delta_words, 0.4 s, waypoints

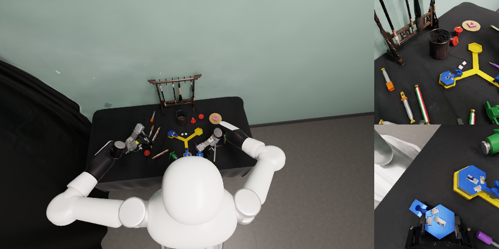R 72 1244 362, -48 79 -37, -61 0 79, 48. L -282 1116 435, 48 70 52, 74 0 -67, 56. Camera 1267, -2 90 44, 100 2 0

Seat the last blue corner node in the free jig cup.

R left 1 up 35 away 18 cw 6 close 43
